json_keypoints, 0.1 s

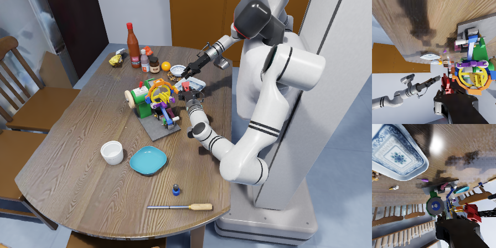R 303 -203 187, 69 59 -41, -56 80 20, 29. L 277 -63 208, 32 -93 -18, 95 32 0, 22. Camera 158 725 807, 11 -70 -71, -99 -15 -1
{"right": {"points": [219.9, -274.0, 236.9, 316.9, -222.9, 182.3, 289.4, -183.6, 192.2]}, "left": {"points": [239.6, 49.3, 230.2, 297.2, -55.8, 208.3, 257.7, -69.2, 208.5]}}

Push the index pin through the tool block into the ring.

{"right": {"points": [243.2, -272.0, 234.8, 334.0, -226.9, 166.3, 302.2, -191.3, 164.2]}, "left": {"points": [244.3, 68.4, 232.4, 288.8, -40.7, 207.7, 269.8, -46.8, 208.4]}}
